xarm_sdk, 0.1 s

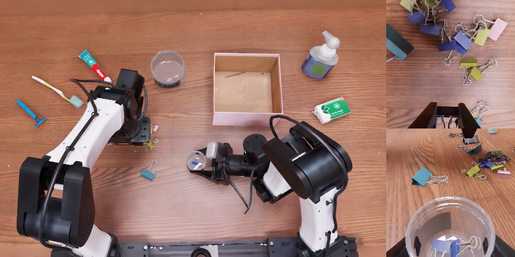R 235 21 31, 17 94 -30, 98 -18 -1, 50. L 291 188 70, -2 0 -100, -4 -100 0, 18. Camera 25 32 908, 33 0 -94, -3 -100 -1
right.set_servo_cartesian([234.8, 21.0, 30.6, -177.5, -72.4, 77.4])
right.set_gripper_position(469)
left.set_servo_cartesian([291.3, 187.5, 69.6, 180.0, 0.9, -2.1])
left.set_gripper_position(167)

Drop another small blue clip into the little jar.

right.set_servo_cartesian([234.7, 20.9, 30.6, -177.5, -72.4, 77.4])
right.set_gripper_position(416)
left.set_servo_cartesian([280.8, 153.2, 80.2, 173.5, 1.4, -2.7])
left.set_gripper_position(110)
